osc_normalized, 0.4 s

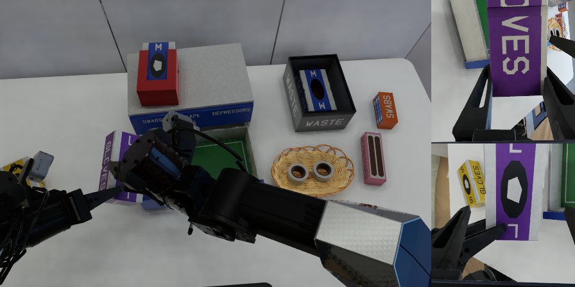R 267 111 180, 51 56 -65, 4 -77 -64, 93. L 243 171 142, 53 -69 -50, -14 -65 74, 44. Camera 43 -8 686, 47 -2 -88, -5 -100 0

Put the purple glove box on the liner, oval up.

[-0.002, 0.011, 0.004, 0.013, -0.010, 0.005, -0.94, -0.004, -0.004, -0.006, -0.016, 0.005, -0.001, 0.33]
